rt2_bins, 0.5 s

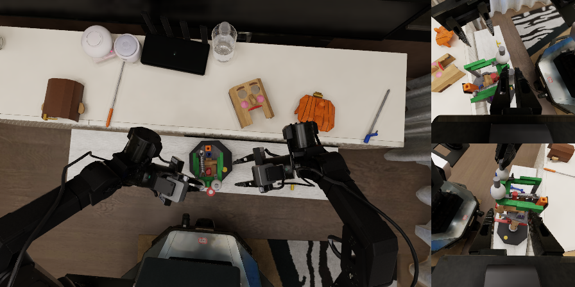R 347 -90 203, -24 91 -35, 97 25 -1, 45. L 309 6 215, -18 -85 -50, -97 24 -7, 10. Camera 384 -34 870, 5 1 -100, 8 -100 -1

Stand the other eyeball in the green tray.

0 128 128 128 128 128 128 135 127 127 129 127 128 97 255
